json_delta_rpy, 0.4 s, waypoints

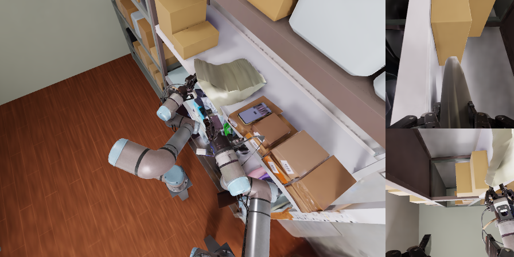R 222 322 764, 18 98 5, -6 7 -100, 77. L 379 648 585, 92 39 3, -1 -5 100, 41. Camera -21 34 1403, 23 37 -90, 85 -52 0

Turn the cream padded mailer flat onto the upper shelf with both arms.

{"right": {"rotation": {"roll": 0.1, "pitch": 0.0, "yaw": -0.1}, "grip": 0.87}, "left": {"position": {"x": 1.3, "y": -0.5, "z": -6.0}, "rotation": {"roll": -0.1, "pitch": 0.4, "yaw": -0.1}, "grip": 0.01}}
